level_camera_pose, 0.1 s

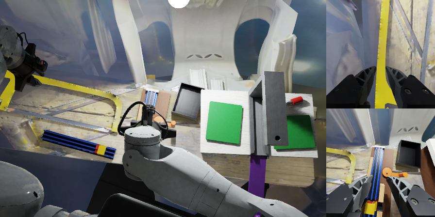R -39 917 227, 3 88 48, 100 1 -8, 40. L -392 965 391, 11 99 -1, -17 1 -99, 24. Camera 992, 0 96 29, 100 0 0
R490729307503588548600501492040 L402741348511599499483501401024

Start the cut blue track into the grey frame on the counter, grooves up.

R487733307507587549598501483041 L402741348511599499483501402000
